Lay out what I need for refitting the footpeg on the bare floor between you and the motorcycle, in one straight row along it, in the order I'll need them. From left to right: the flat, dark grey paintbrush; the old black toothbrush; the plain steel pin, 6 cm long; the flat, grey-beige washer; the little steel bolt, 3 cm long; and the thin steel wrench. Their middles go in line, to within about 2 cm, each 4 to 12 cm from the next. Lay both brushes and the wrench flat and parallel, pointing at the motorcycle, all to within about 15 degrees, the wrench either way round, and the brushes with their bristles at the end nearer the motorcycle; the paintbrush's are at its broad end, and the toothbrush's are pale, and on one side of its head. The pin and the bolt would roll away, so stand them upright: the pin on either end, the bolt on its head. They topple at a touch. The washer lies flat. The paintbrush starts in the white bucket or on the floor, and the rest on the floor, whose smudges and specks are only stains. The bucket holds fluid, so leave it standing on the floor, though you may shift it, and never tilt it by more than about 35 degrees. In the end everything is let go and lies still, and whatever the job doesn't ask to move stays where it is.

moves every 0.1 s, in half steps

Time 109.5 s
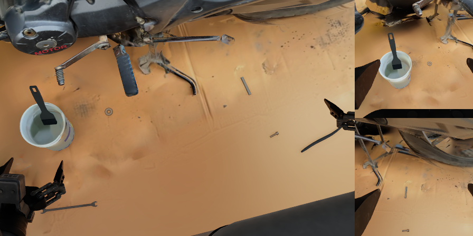C576 R590709318463560571589501545102e629650176 L430709282505558581600500494102e470666140

L497506504502500500460
L495510505502498500460
L489526512506496499460e485492495
L484534517511496498474e480492498
L477564522509496498486
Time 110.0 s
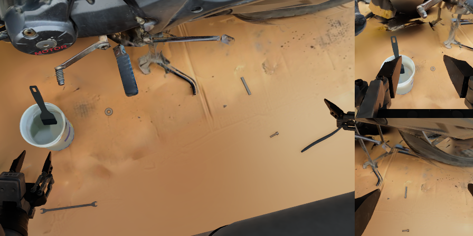C576 R590709318463560571589501545102e629650176 L428713285503553585600500496050e468667141

L467580532511494498494
L459600551513494499500
L451614559513492499500e460560555
L451620568513492499500e454564566
L453620568511494498500
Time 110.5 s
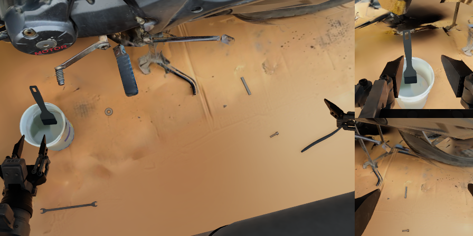C576 R590709318463560571589501545102e629650176 L417737299498542591600501501047e462680153

L462602568511494498500
L466584565511494498500
L479558553511494498500
L487542542510494500500
L494524529508496500500e488514528
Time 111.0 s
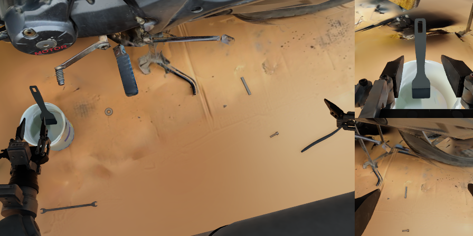C576 R590709318463560571589501545102e629650176 L411751313494533594600500506047e459692168

L498516520e483506515
L498508508
L501502504
hold
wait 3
L499502506
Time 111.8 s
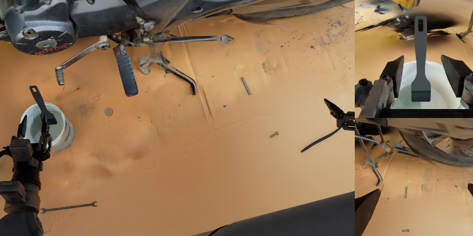C576 R590709318463560571589501545102e629650176 L411753315494532595600500506047e457693170

L498502512
L499506526
L499512536
L499516545
L497516544
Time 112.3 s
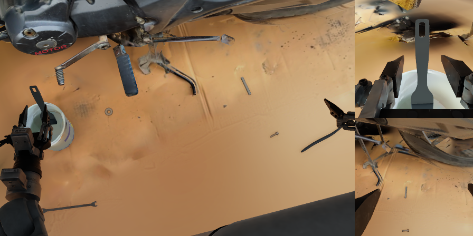C576 R590709318463560571589501545102e629650176 L410755323494532595600500506047e455695176

L499514536e480508529
L498512528e481504523
L500510518
L501506516
L500506510
